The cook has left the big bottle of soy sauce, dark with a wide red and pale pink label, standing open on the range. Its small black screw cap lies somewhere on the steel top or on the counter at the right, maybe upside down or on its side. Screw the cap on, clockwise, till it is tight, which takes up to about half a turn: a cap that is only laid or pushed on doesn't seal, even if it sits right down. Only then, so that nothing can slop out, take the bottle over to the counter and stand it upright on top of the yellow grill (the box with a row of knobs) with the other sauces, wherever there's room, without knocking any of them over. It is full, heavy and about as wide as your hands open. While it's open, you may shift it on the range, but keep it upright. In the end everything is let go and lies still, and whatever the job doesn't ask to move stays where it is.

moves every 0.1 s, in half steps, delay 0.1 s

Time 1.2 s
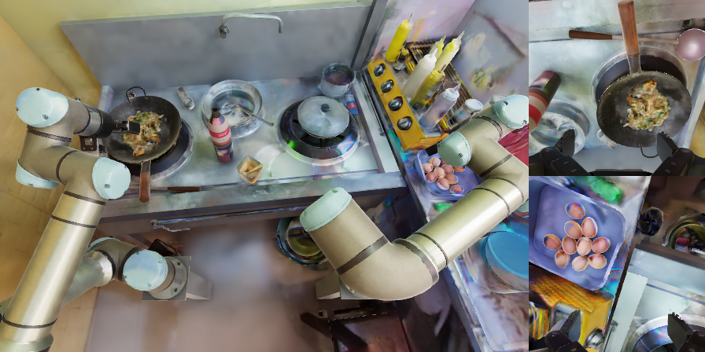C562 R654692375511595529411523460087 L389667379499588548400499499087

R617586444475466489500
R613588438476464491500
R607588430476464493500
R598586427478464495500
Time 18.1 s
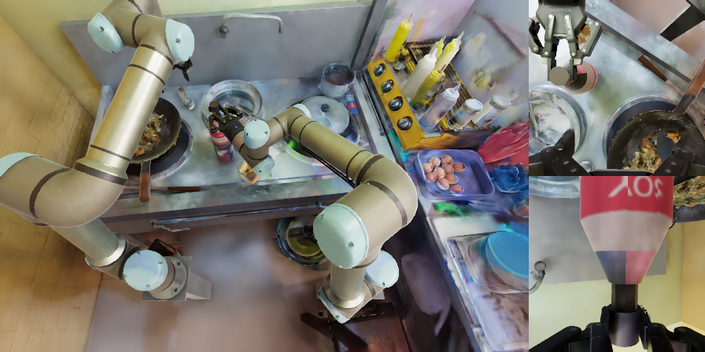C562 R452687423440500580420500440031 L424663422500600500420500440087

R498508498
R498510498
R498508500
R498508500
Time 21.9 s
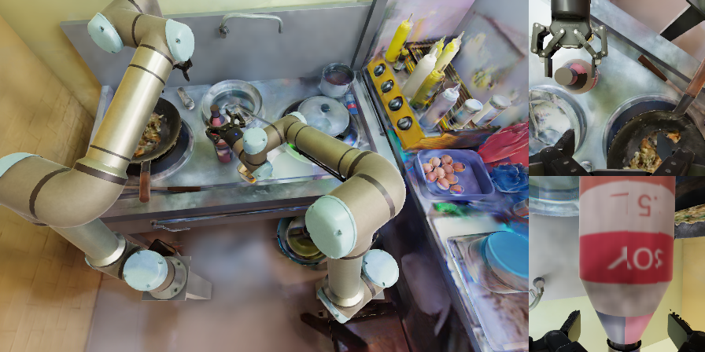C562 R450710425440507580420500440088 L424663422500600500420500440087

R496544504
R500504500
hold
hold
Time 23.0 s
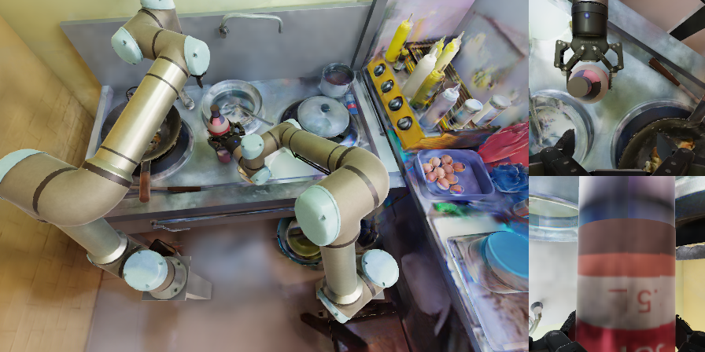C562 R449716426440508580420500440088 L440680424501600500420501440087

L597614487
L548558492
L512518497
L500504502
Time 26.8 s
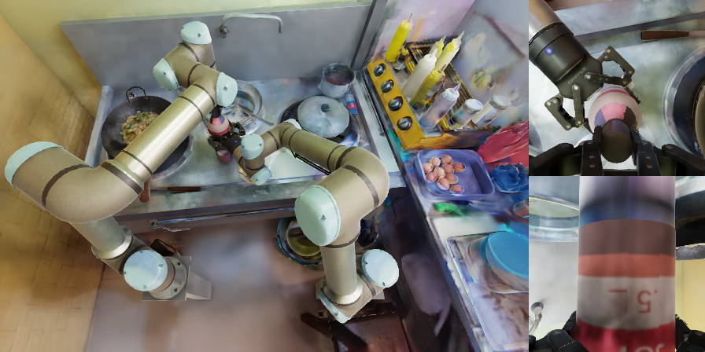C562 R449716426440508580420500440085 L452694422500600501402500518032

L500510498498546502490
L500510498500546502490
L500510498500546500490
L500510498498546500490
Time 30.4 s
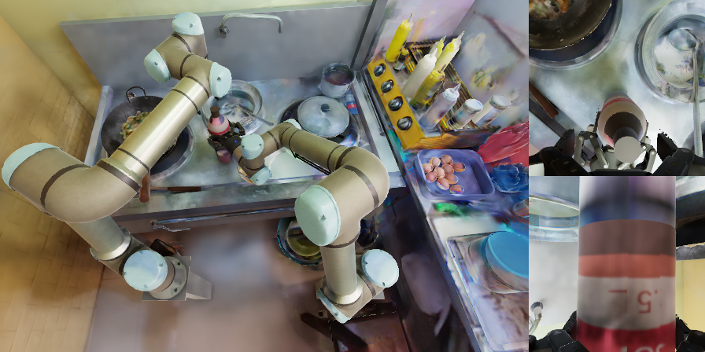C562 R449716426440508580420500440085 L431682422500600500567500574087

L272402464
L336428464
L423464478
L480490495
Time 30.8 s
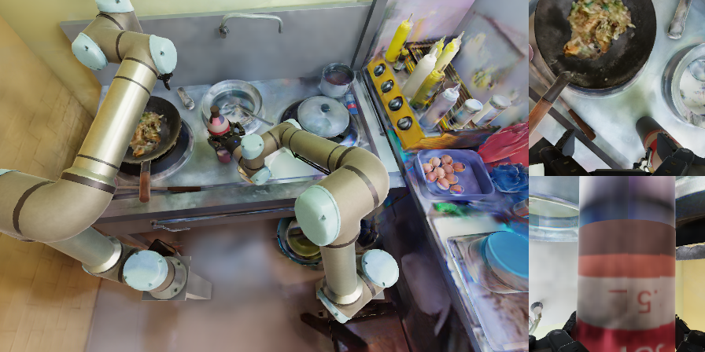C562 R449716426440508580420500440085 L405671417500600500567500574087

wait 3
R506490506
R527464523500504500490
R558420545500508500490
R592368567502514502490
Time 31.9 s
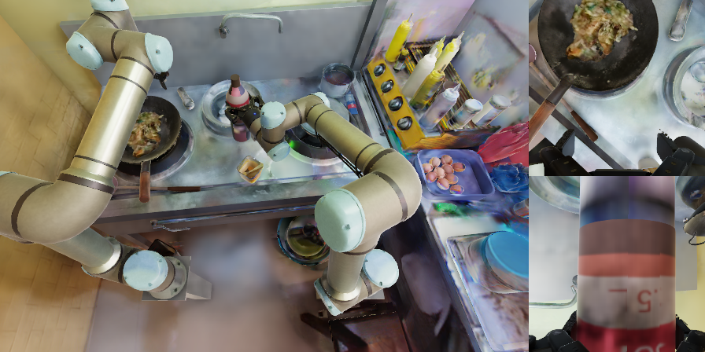C562 R484675441453510588412500452085 L405671417500600500567500574087

R635342511502516500490
R638344489502516502490
R652332462502518502490
R639342469504516502490
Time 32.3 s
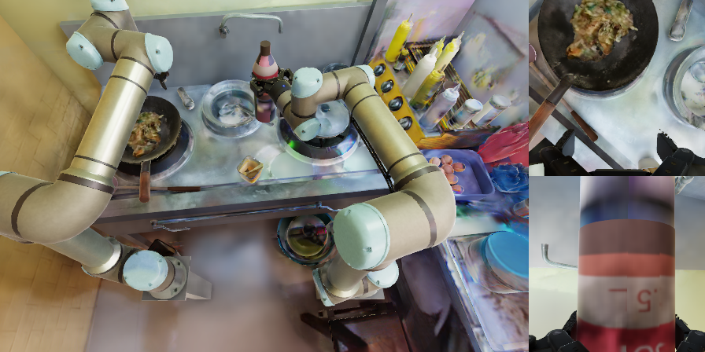C562 R512644438463510592407500463085 L405671417500600500567500574087

R627354443502514500490
R628358419500516500490
R670310379504524500490
R635340367504520500490
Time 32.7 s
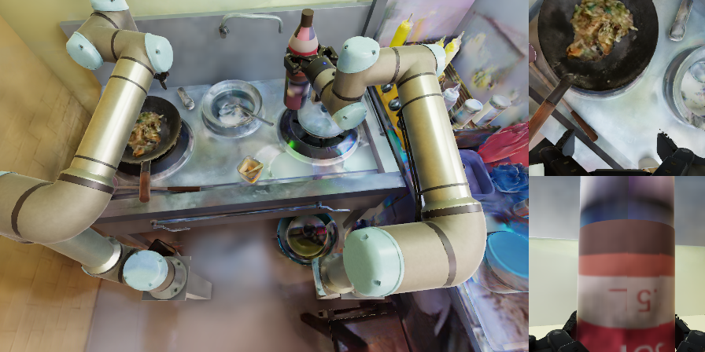C562 R533622426472510595404500472085 L405671417500600500567500574087

R605370370502518500490
R576398382502514500490
R551428407502512500490
R531456440502508500490
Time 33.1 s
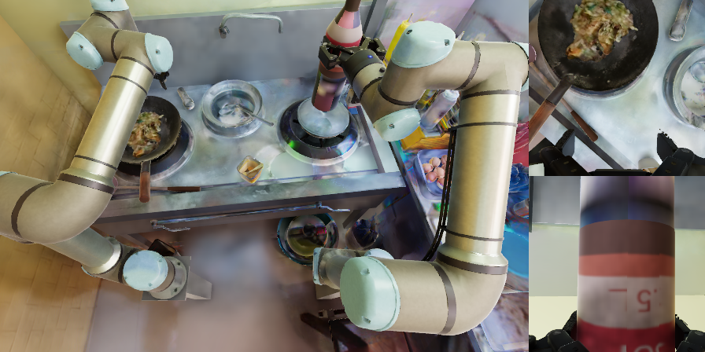C562 R550602403482510598402500482085 L405671417500600500567500574087

R513476473
R504488494
R500492500
R500494500
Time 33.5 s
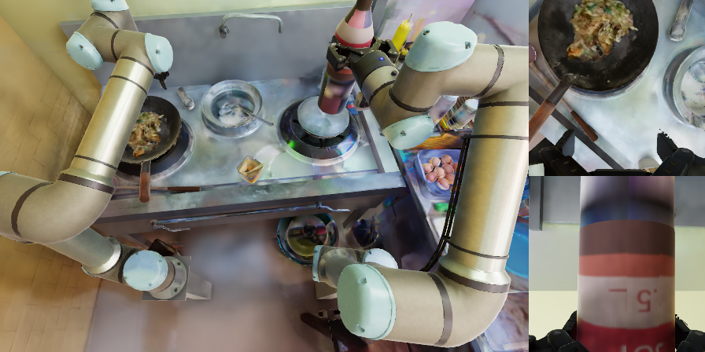C562 R551601401483510598401500483085 L405671417500600500567500574087

R500494500
R500494500
R500494500
hold
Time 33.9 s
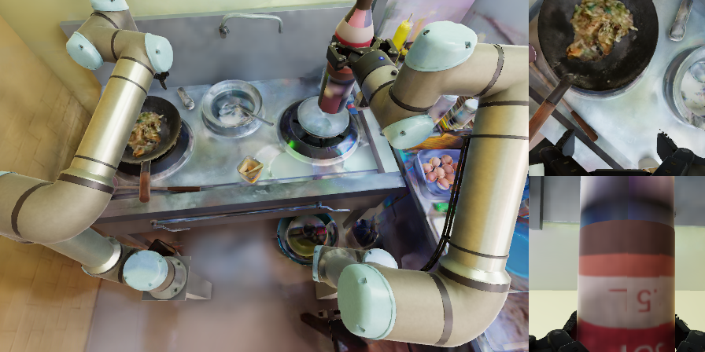C562 R551600401483509598401500483085 L405671417500600500567500574087

hold
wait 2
R515496515500502500490
R557488555500512500490
R622478610500526500490
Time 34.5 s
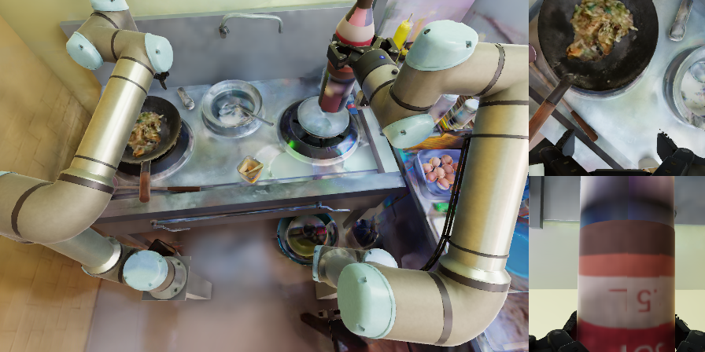C562 R553599404485509598401500485085 L405671417500600500567500574087

R694476658500540500490
R766478685500550500490
R693488624500536500490
R728498616500538500490
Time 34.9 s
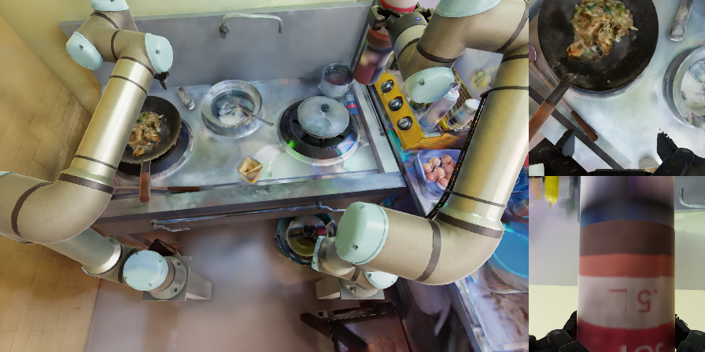C562 R593595433512508599401500512085 L405671417500600500567500574087

R784512607500544500490
R763510595500542500490
R774526566498540500490
R798536541498542502490
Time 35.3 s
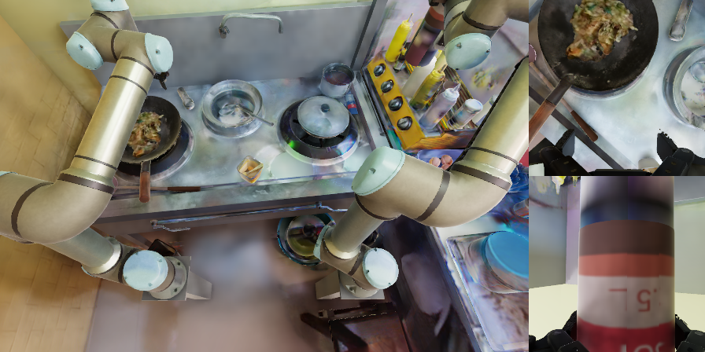C562 R632596447532509594405500532085 L405671417500600500567500574087

R776530530500540500490
R745542503500534500490
R731542484500532500490
R711536483500530500490
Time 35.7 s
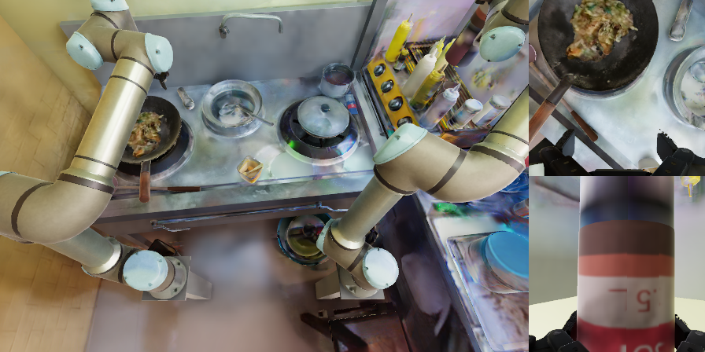C562 R686603450556508582417500556085 L405671417500600500567500574087

R649534478498520502490
R589522483500512500490
R579518484500510500490
R518508497
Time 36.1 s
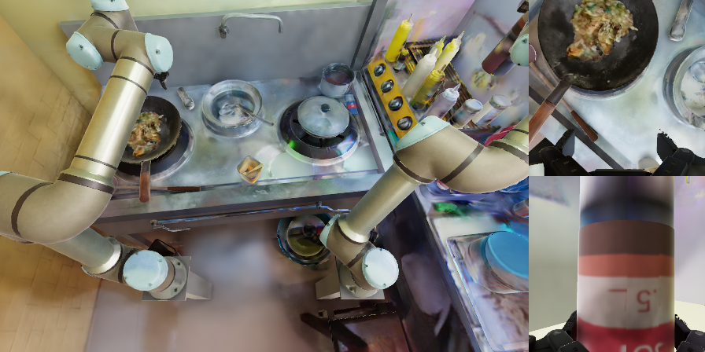C562 R707607447564508576423500564085 L405671417500600500567500574087

R502504500
hold
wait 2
R511524513498496500490
R531580548498484500490
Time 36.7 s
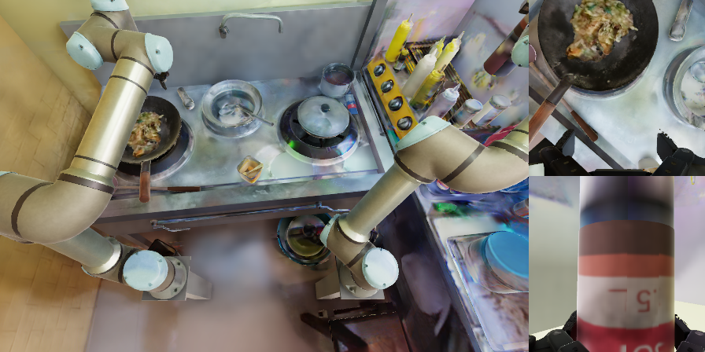C562 R708608448564509577423500564085 L405671417500600500567500574087

R551658588498468500490
R557722601498458502490
R544744584498454502490
R525724555498460502490
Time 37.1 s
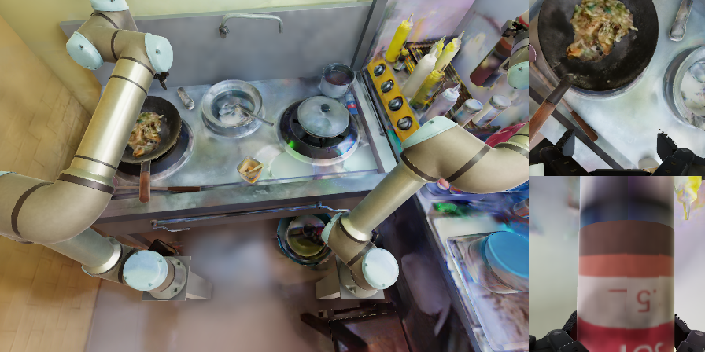C562 R716642464545510589411500545085 L405671417500600500567500574087

R509658528498472500490
R501574510500486500490
R500518502
hold
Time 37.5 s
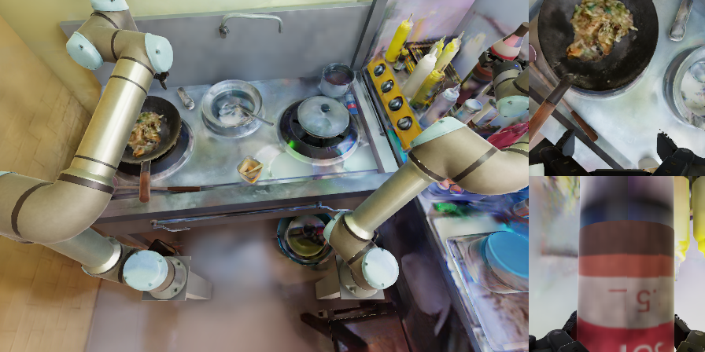C562 R717662467533510594406500533085 L405671417500600500567500574087

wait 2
R500500500
R500502500
R500504500
R500506500
R500506500
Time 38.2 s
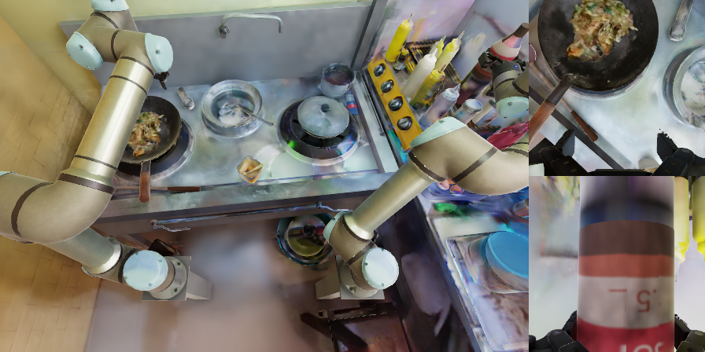C562 R717662467533510594406500533085 L405671417500600500567500574087

R500506500
R500508500
R500506500
hold
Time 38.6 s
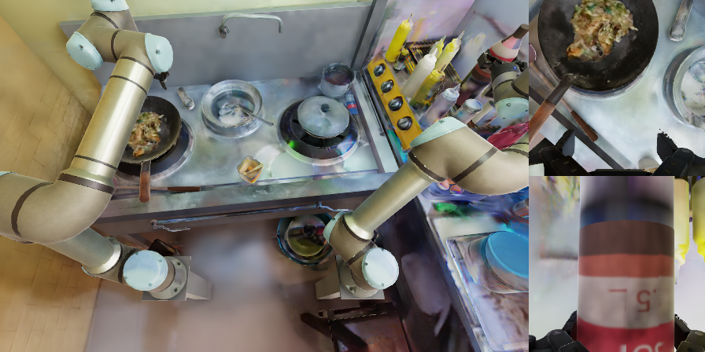C562 R718664467533510594406500533085 L405671417500600500567500574087

hold
hold
hold
R500500498500500500514
hold
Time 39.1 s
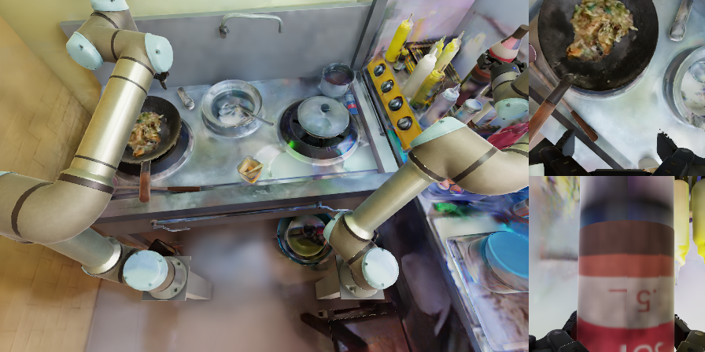C562 R718664467533510594406500533086 L405671417500600500567500574087

hold
hold
hold
hold
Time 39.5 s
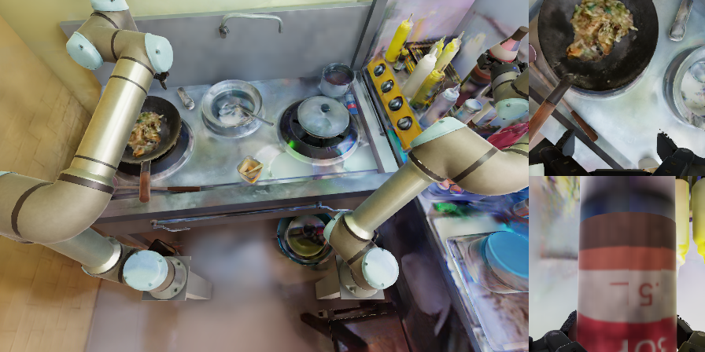C562 R717663467533510594406500533088 L405671417500600500567500574087

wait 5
R500490498
R498478494
R495468490
R495466488
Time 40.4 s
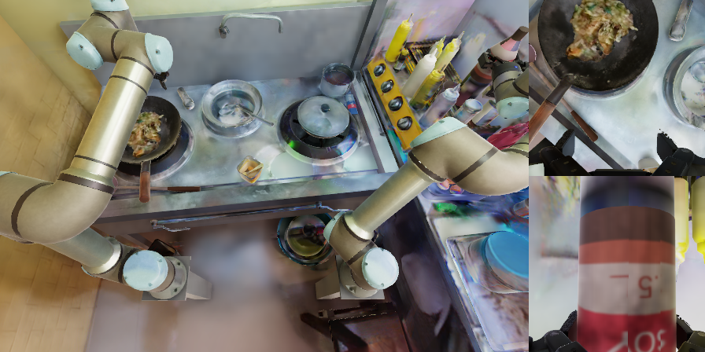C562 R717661466533511594406499533088 L405671417500600500567500574087

R495462488
R495464488
R495464488
R496474492
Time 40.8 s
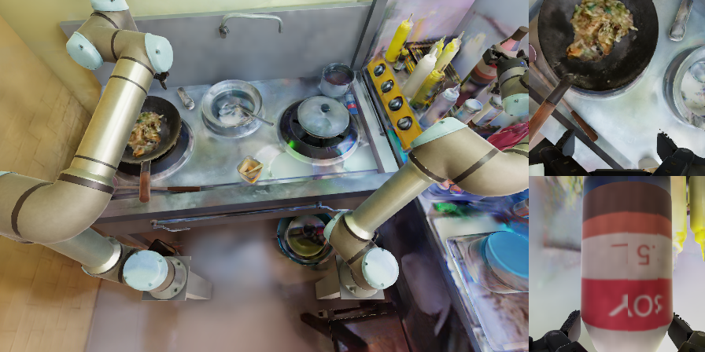C562 R717655464533511594406499533088 L405671417500600500567500574087

R498484496
R498494500
R498496500
R498496500
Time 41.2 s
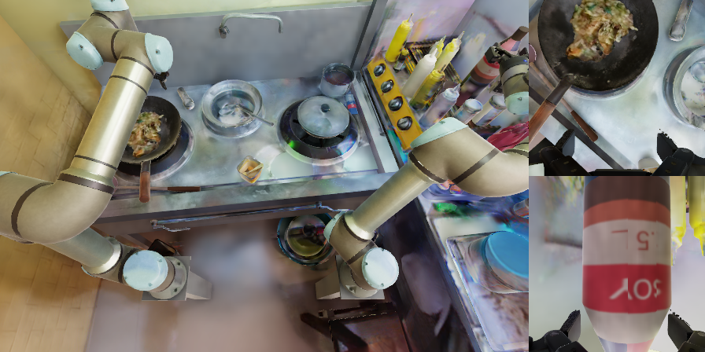C562 R717654464533510594406499533088 L405671417500600500567500574087

hold
hold
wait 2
R492478470
R473430409
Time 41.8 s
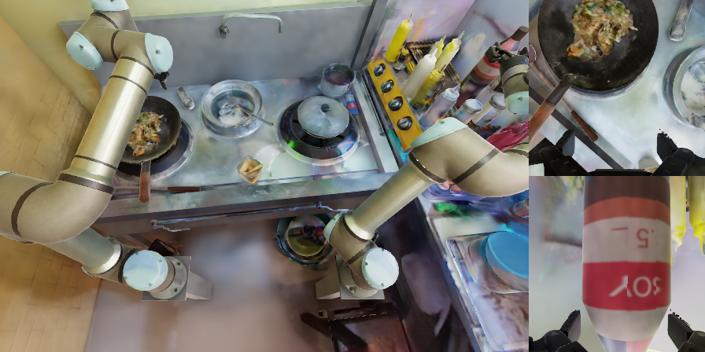C562 R716653463533510594406500533088 L405671417500600500567500574087

R450394352
R449404362
R470452425
R493488480
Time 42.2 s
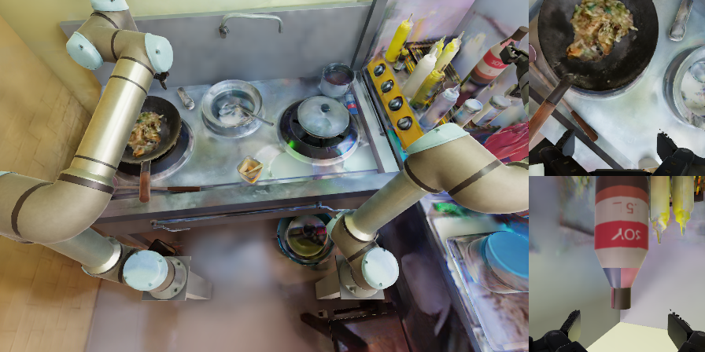C562 R708637441533510594406500533088 L405671417500600500567500574087

hold
hold
hold
hold
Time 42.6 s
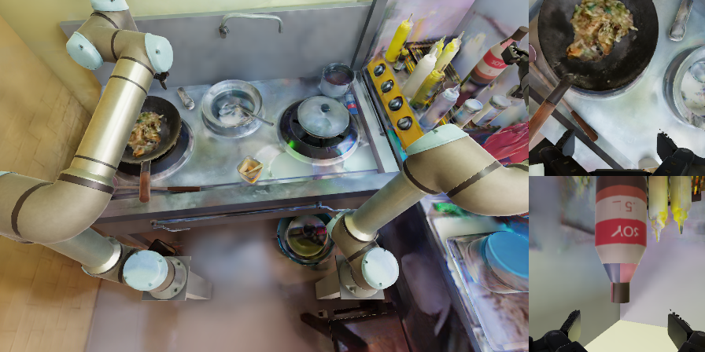C562 R708637441533510594406500533088 L405671417500600500567500574087

hold
hold
hold
hold
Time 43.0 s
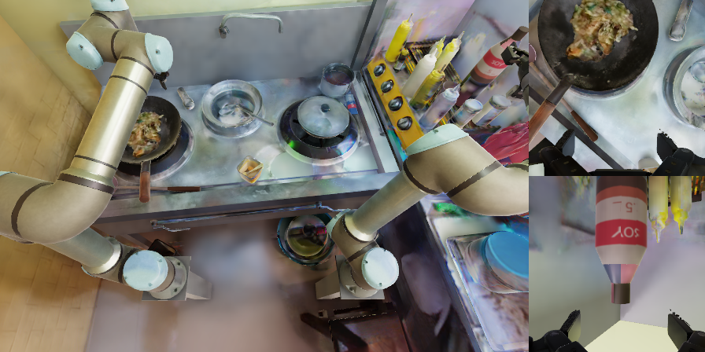C562 R708637441533510594406500533088 L405671417500600500567500574087

hold
hold
hold
hold
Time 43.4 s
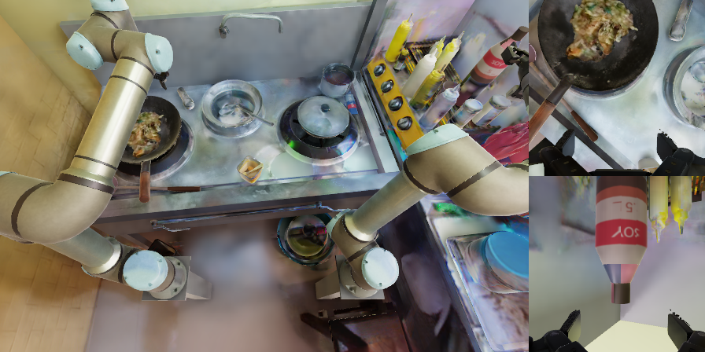C562 R708637441533510594406500533088 L405671417500600500567500574087

done
